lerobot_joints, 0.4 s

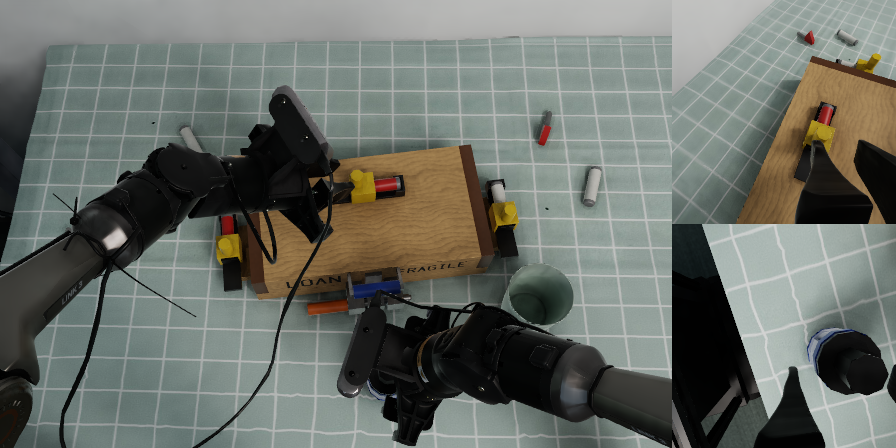R joints 60 87 -40 7 31 -25, 139 -48 51, 8 28 -96, 96 -28 0, 66. L joints -26 97 -59 -67 29 86, 345 21 146, 36 -66 -65, -88 -48 0, 27. Camera 3 0 849, 38 3 -93, 0 -100 -3
{"right_j1.pos": 60.2, "right_j2.pos": 86.7, "right_j3.pos": -39.5, "right_j4.pos": 6.9, "right_j5.pos": 30.9, "right_j6.pos": -25.2, "right_grip.pos": 67, "left_j1.pos": -26.4, "left_j2.pos": 97.0, "left_j3.pos": -59.0, "left_j4.pos": -67.1, "left_j5.pos": 28.9, "left_j6.pos": 85.7, "left_grip.pos": 28}

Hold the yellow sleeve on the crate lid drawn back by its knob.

{"right_j1.pos": 60.2, "right_j2.pos": 85.9, "right_j3.pos": -39.9, "right_j4.pos": 6.4, "right_j5.pos": 31.2, "right_j6.pos": -25.2, "right_grip.pos": 67, "left_j1.pos": -26.7, "left_j2.pos": 97.2, "left_j3.pos": -59.4, "left_j4.pos": -67.5, "left_j5.pos": 28.8, "left_j6.pos": 85.7, "left_grip.pos": 27}
